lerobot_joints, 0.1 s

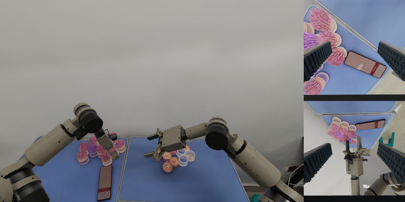R joints 148 -105 47 69 52 -69 -28, 479 21 221, 19 78 -60, -98 16 -11, 76. L joints -132 -102 134 -73 -24 96 6, 528 184 119, 14 -20 -97, -83 -56 0, 76. Base. Head 0 34. Camera 71 0 741, 83 -1 -56, -1 -100 0
{"right_j1.pos": 148.0, "right_j2.pos": -105.5, "right_j3.pos": 47.2, "right_j4.pos": 68.8, "right_j5.pos": 51.5, "right_j6.pos": -69.1, "right_j7.pos": -28.2, "right_grip.pos": 100, "left_j1.pos": -132.1, "left_j2.pos": -101.9, "left_j3.pos": 134.1, "left_j4.pos": -72.9, "left_j5.pos": -24.0, "left_j6.pos": 96.4, "left_j7.pos": 6.5, "left_grip.pos": 100, "forward.pos": 0.0, "left.pos": 0.0, "turn_left.pos": 0.0, "pan.pos": 0.0, "tilt.pos": 33.7}

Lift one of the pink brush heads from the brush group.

{"right_j1.pos": 148.0, "right_j2.pos": -105.5, "right_j3.pos": 47.2, "right_j4.pos": 68.8, "right_j5.pos": 51.5, "right_j6.pos": -69.1, "right_j7.pos": -28.2, "right_grip.pos": 100, "left_j1.pos": -132.1, "left_j2.pos": -101.9, "left_j3.pos": 134.1, "left_j4.pos": -72.9, "left_j5.pos": -24.0, "left_j6.pos": 96.4, "left_j7.pos": 6.4, "left_grip.pos": 100, "forward.pos": 10.1, "left.pos": 1.1, "turn_left.pos": 0.0, "pan.pos": 0.0, "tilt.pos": 33.7}
